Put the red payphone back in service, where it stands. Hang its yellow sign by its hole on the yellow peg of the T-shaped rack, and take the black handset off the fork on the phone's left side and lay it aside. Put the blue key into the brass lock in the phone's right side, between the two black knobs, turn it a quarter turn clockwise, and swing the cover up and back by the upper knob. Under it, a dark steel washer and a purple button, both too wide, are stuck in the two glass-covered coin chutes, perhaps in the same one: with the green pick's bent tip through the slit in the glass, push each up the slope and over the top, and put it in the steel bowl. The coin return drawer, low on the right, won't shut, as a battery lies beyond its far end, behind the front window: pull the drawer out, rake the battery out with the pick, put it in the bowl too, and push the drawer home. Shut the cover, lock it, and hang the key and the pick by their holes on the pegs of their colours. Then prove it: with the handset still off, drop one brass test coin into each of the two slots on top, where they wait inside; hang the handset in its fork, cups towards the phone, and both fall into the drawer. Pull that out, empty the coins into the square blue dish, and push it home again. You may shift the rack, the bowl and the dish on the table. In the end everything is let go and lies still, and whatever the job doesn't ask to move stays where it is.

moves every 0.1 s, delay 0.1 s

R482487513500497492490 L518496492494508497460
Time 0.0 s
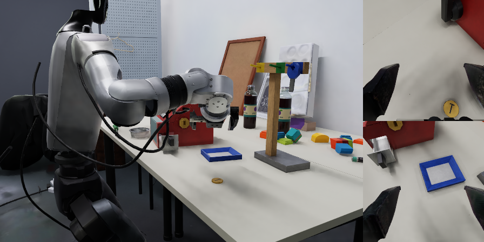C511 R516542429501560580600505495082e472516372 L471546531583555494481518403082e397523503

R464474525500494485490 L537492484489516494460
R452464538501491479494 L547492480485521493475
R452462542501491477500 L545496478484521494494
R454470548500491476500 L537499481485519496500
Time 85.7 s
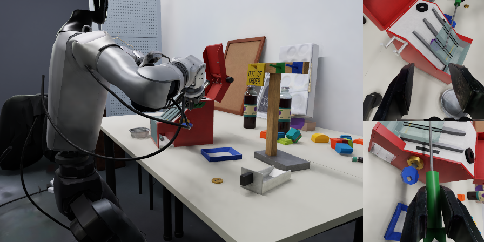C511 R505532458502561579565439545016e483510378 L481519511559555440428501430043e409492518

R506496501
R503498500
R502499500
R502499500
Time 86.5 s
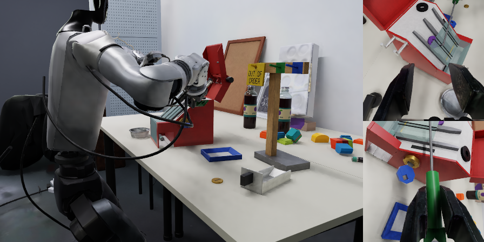C511 R507531458502561579566439545016e484510379 L481519511559555440428501430043e409492518

R501498500
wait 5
R503498501
R506495502
R508494502
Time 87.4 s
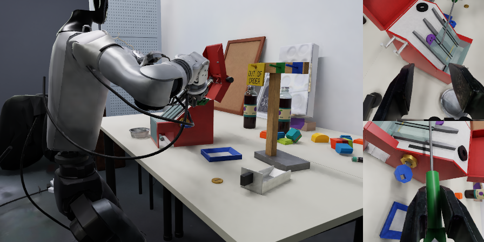C511 R508529459503560580565439544016e484510379 L481519511559555440428501430043e409492518

R507495502
R507495502
R507495502
R507495502
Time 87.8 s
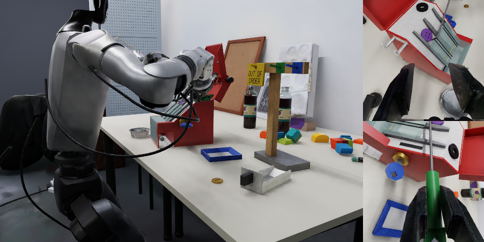C511 R511527459503560580565438544016e486509381 L481519511559555440428501430043e409492518

R507495502
R508495502
R508495503
R507495503
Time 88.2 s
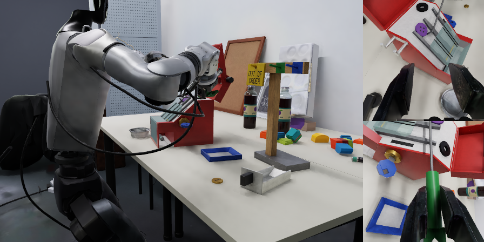C511 R514524460504560580565438544016e488508383 L481519511559555440428501430043e409492518

R507496503
R507495502
R507496502
R507496503
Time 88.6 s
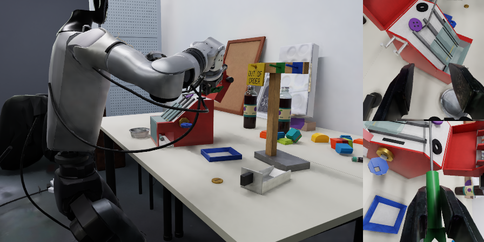C511 R518521461504560580565438544016e490507385 L481519511559555440428501430043e409492518

R507497503
R507498503
R506500503
R503501503
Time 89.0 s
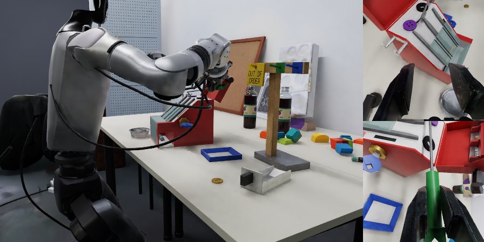C511 R521519461504560580566439543016e491506387 L481519511559555440428501430043e409492518

R501502502
R499502502
R498501502
R497501502
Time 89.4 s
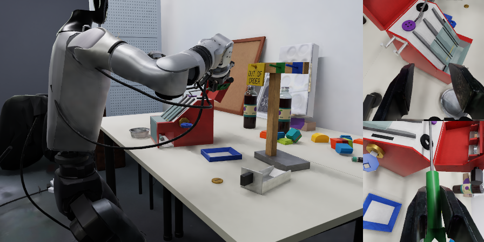C511 R522519462503560580567439543016e492506388 L481519511559555440428501430043e409492518

R497501502
R498501502
hold
hold
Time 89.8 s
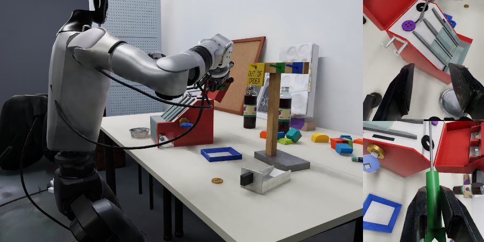C511 R521519462502561579566439544016e492506389 L481519511559555440428501430043e409493518

hold
hold
R494491498 L519500493499502501500
R488482496 L538499486498505501500
R482485481500500502490 L548504483499505503500
